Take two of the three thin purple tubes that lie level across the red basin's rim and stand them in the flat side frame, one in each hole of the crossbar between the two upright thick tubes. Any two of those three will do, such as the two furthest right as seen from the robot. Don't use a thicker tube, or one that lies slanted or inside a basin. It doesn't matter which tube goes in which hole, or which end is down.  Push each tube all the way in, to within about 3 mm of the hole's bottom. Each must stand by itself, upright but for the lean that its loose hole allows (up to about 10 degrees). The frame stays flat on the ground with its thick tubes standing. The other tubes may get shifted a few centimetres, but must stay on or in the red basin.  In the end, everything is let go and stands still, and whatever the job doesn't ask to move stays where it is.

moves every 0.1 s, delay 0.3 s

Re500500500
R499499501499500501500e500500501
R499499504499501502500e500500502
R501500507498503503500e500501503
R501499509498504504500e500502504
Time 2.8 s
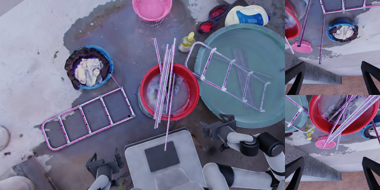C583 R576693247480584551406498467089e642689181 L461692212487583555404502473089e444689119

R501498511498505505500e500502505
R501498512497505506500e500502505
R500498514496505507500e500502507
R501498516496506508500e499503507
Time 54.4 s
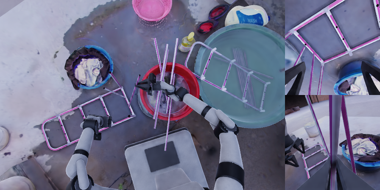C583 R490740292401510505507527596007e594695232 L438778243501599510400500509089e441671182

R500504498
R499505498
R499506497
R500506497
R500506497
R500507497
R499507496
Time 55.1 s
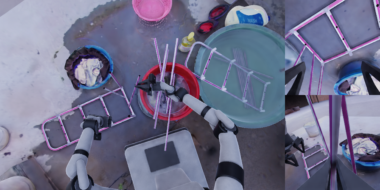C583 R490742292401509505507527596007e594696232 L438778243501599510400500509089e441671182

R500507496
R500504497
R500503498
R500502498
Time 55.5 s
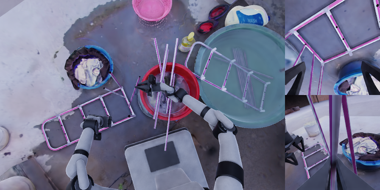C583 R490743291401509505507527596007e594697232 L438778243501599510400500509089e441671182

R500502498
R500502498
R500502499
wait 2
R499502499
R499503499
R500503500
R501504501
R502504501
R501504501
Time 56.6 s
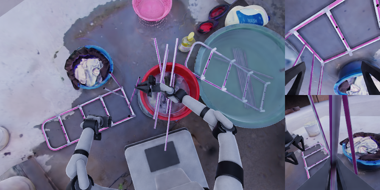C583 R490745290401509505507527596007e593698232 L438778243501599510400500509089e441671182

R501502502
R501502502
R501503502
R502504503
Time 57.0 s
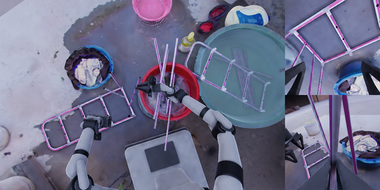C583 R490746291401510505507528596007e593698231 L438778243501599510400500509089e441671182

R500500500
R500500500
hold
hold
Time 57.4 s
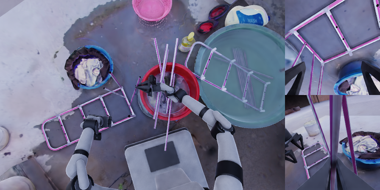C583 R490747291400509504507527596007e592699232 L438778243501599510400500509089e441671182

hold
R501501502
R501501504
R502501505
R504502507
R503501505
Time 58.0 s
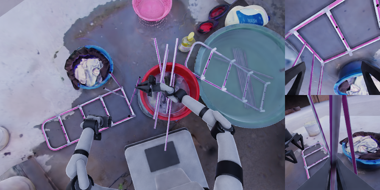C583 R490747291401509505507527596007e592699232 L438778243501599510400500509089e441671182

R503501505
R502501504
R502500503
R502500503
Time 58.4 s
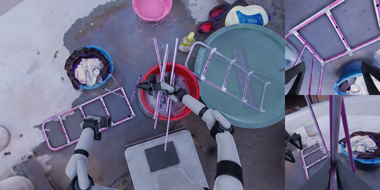C583 R491747293400509505507527596007e591699232 L438778243501599510400500509089e441671182

R501500502
R501500502
R502500502
R501500502
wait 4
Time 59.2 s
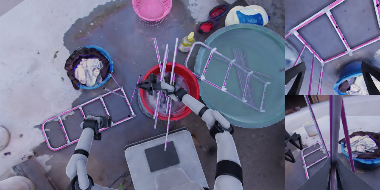C583 R491747293400509504507527596007e591699232 L438778243501599510400500509089e441671182

R499500498501499500494
R497499496501498500494
R497499495502497500494
R496499494502497500494
R494498491503496499494
R491496488504494499493
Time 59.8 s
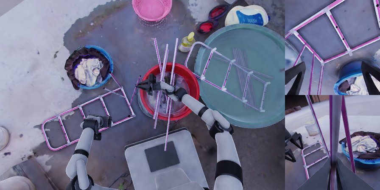C583 R491747292400509503505526596007e591699232 L438778243501599510400500509089e441671182

R489494486506493499494
R488494484506492499494
R487495483506492499494
R486495482506491499494
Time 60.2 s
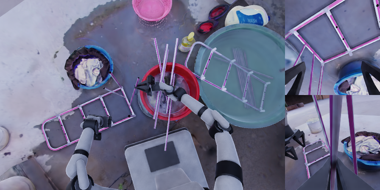C583 R488747289401511497499522598007e590699232 L438778243501599510400500509089e441671182

R485496480506491499494
R486496481506491499494
R486497481506491498494
R486497482506491498493
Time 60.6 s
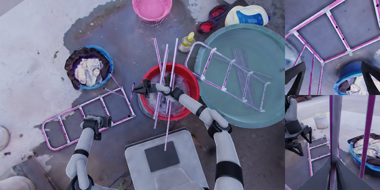C583 R484746283402514487489515598007e588698233 L438778243501599510400500509089e441671182

R486497482505491498493
R487498483505491498493
R488498483505492498493
R489499484504493498493
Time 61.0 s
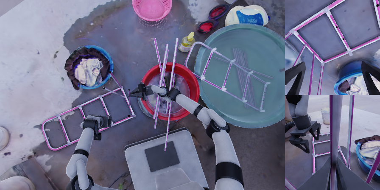C583 R479746277404519477478508597007e585696234 L438778243501599510400500509089e441671182

R489499485504493499493
R489499485504492498494
R490500487503493498494
R492500489502495499494
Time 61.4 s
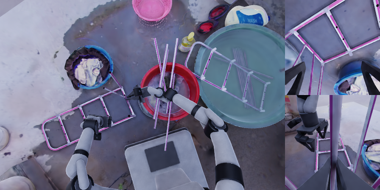C583 R475745272408523469469504595007e582695234 L438778243501599510400500509089e441671182

R493500490502496499494
R493501489502495499494
R495501491501496499494
R496501493
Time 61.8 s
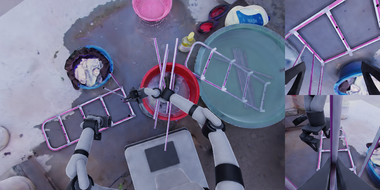C583 R472745268411526464463501593007e580694235 L438778243501599510400500509089e441671182

R497501494500498499494
R497500493
R497500494
R498500495
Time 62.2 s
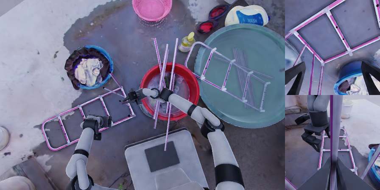C583 R471746267412528462460500592007e579694235 L438778243501599510400500509089e441671182

R498500495
R498500495
R499500496
R499501497
R499500498
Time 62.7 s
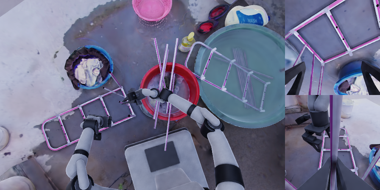C583 R471746266412528461459500591007e578694235 L438778243501599510400500509089e441671182

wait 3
R500502499
R500502499
R500503500
R500503500
R500504500
R500505500
R500500500
R500500500
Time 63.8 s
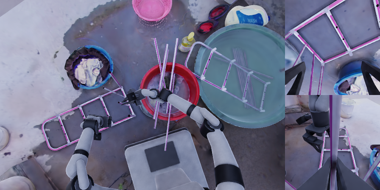C583 R470746265413528461459500591007e578694235 L438778243501599510400500509089e441671182

hold
hold
hold
R501500501500500500519
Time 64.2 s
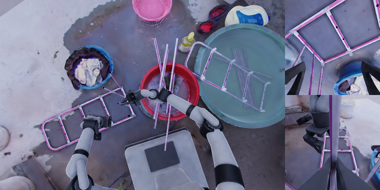C583 R470746265413528460458500591007e577694235 L438778243501599510400500509089e441671182

R500500501500500500519
R500500501500500500515
hold
hold
hold
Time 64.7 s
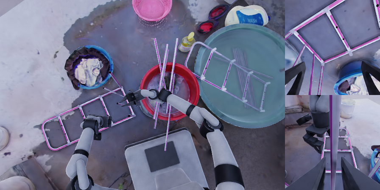C583 R470746265413528460458500591025e577694235 L438778243501599510400500509089e441671182

hold
R512500505
R523500511
R537491517
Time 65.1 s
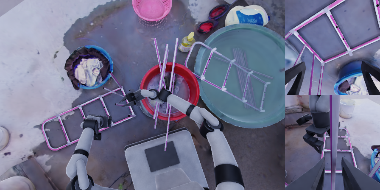C583 R470746265413528460458500591025e579694235 L438778243501599510400500509089e441671182

R542480522
R539472522
R534470520
R522476512
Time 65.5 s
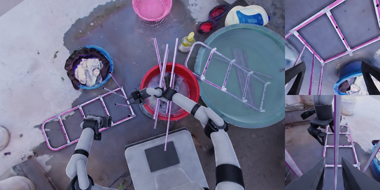C583 R482745269414530459458502591025e585691235 L438778243501599510400500509089e441671182

R514482509
R506489504
R501492502
R499494501
